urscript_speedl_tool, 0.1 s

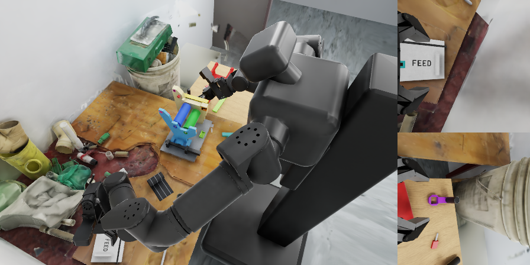R 7 997 955, -57 71 42, 59 0 81, 70. L -354 944 182, -6 86 -50, -100 -7 -1, 85. Camera 1028, 0 82 58, 100 0 0

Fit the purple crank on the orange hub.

speedl(in_tool([0.002, -0.004, 0.009, 0.00, 0.00, 0.00]), a=5) # right
rq_move(92) # right
speedl(in_tool([0.000, 0.000, 0.000, 0.00, 0.00, 0.00]), a=5) # left
rq_move(53) # left
